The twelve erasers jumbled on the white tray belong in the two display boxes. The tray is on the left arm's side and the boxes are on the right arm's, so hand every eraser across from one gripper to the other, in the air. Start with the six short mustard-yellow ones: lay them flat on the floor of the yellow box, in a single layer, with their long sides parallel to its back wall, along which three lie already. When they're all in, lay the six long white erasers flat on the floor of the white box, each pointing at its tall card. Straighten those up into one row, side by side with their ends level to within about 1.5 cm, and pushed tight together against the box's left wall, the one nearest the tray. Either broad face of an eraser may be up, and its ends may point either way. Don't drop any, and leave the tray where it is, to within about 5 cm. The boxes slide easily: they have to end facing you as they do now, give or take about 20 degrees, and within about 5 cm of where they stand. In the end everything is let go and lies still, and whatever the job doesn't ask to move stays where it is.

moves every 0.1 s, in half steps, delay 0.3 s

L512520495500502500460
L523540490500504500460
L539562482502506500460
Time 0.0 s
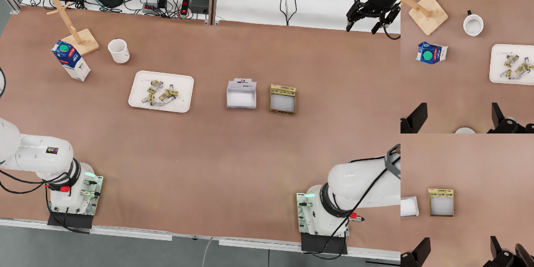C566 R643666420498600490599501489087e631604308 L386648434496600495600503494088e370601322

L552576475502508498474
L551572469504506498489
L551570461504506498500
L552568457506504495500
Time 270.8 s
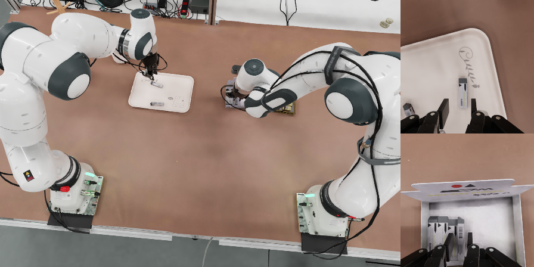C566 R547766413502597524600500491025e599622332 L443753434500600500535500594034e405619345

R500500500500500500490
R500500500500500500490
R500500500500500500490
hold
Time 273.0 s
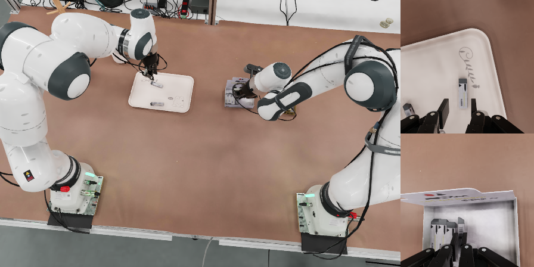C566 R549765414470592527594533492009e617624341 L443753434500600500535500594034e405619345

R503500490502498540490
R501498492503498530490
R497496492502498520490
R495494490501498510490
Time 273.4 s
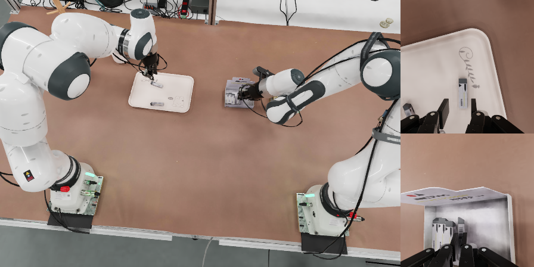C566 R550766414454584528586550492009e632630349 L443753434500600500535500594034e405619345

R493494489
R495494488500496500514
R495494488500496500505
R499494490500496500505
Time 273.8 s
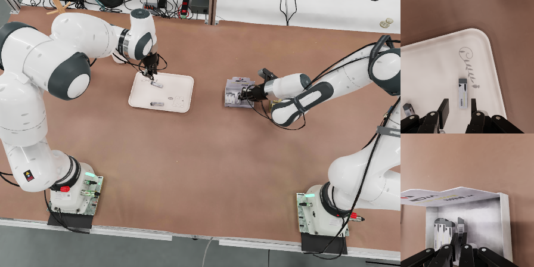C566 R551767414447580529581557491009e640636352 L443753434500600500535500594034e405619345

R503496492
R507500493
R510502497
R506502497
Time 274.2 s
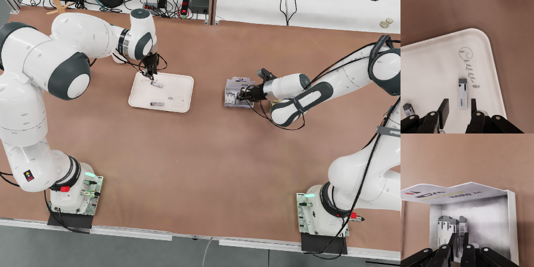C566 R549766413446579528581558493014e641636352 L443753434500600500535500594034e405619345

hold
hold
hold
hold
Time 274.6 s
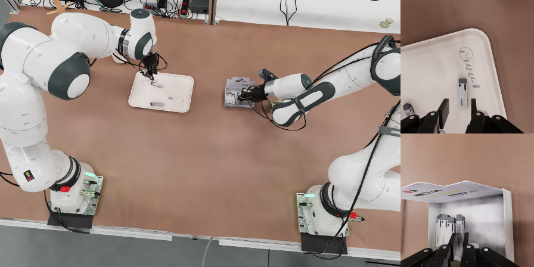C566 R550766413446579528581558493014e642635352 L443753434500600500535500594034e405619345

R506496501
R514492501
R520490500
R524486500
R526486498
R526484496
R522474494
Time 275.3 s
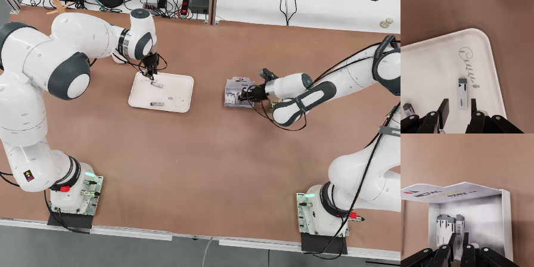C566 R551765413446579528581558492014e644635351 L443753434500600500535500594034e405619345

R518466494
R514458495501496486500
R512454495498496474500
R506452497496494458485
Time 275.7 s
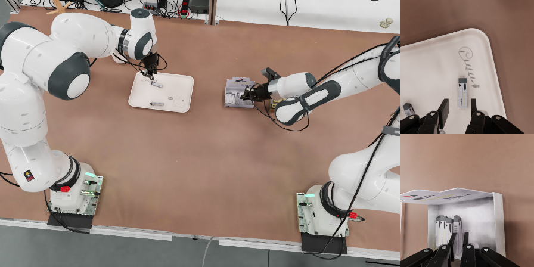C566 R553763413445579528580559491014e647634350 L443753434500600500535500594034e405619345

R498448502493498448485
R485448511493500442486
R476446520495500442500
R480452528500502456500
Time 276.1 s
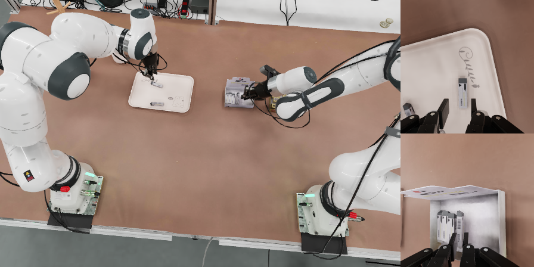C566 R554761410454586521587548493000e642627344 L443753434500600500535500594034e405619345

R483460532503504464500
R491474531501504468500
R493484529499504470500
R491484531500504474500
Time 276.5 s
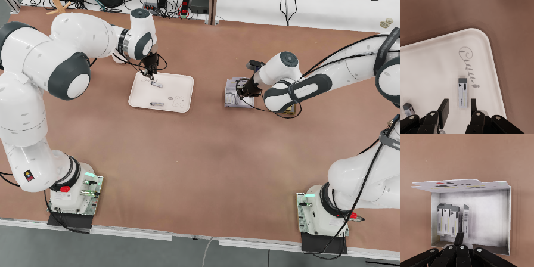C566 R549756409476596516597525495000e627618337 L443753434500600500535500594034e405619345

R489482533502502474500
R487482533502502474500
R485484536502502474500
R487488535504502480500
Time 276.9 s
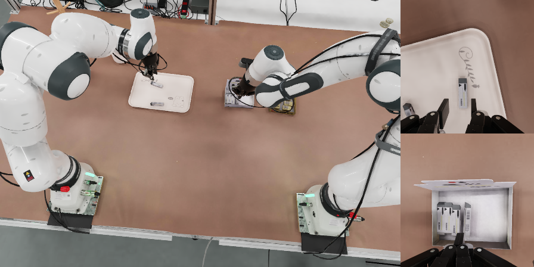C566 R547755409489599511599512495000e620617335 L443753434500600500535500594034e405619345

R489492535505502488500
R493498535505504493500
R499502534506504495500
R499502534508504497500
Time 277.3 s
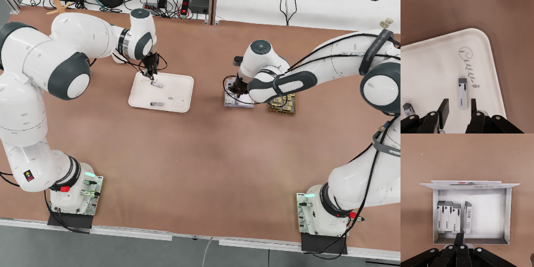C566 R546753409499600509600501496000e617618334 L443753434500600500535500594034e405619345

R497500532508504497500
R494500527506504497500
R492498517
R495498509
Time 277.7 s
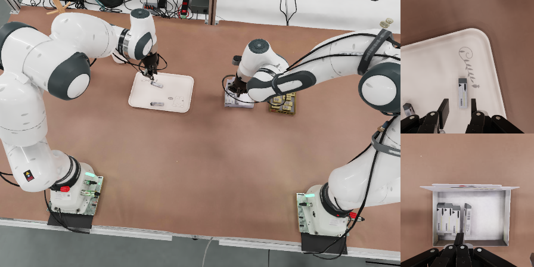C566 R547754411500599510600500495000e616618335 L443753434500600500535500594034e405619345

hold
hold
R504498498
R504500498
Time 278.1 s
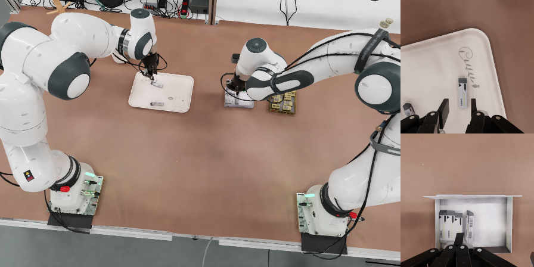C566 R545754413501599512600500494000e615619336 L443753434500600500535500594034e405619345

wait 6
R496518502496502500500
R491534507494506501500
R487542509492508501500
R483548512494506503500
R483546512
R485540511
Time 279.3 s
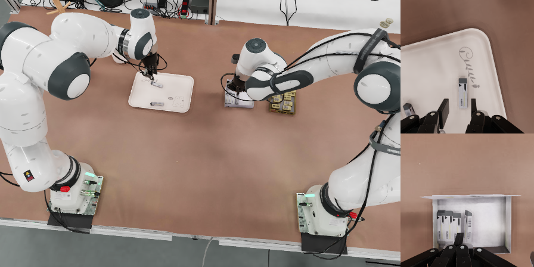C566 R546756413502599510600499492000e615621338 L443753434500600500535500594034e405619345

R487532511
R485526511
R485522511
R485522509
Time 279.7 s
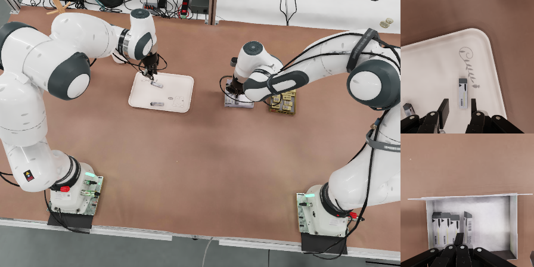C566 R546762413503600508600498490000e614624341 L443753434500600500535500594034e405619345

R485522509
R485516509
R485512509
R485506511
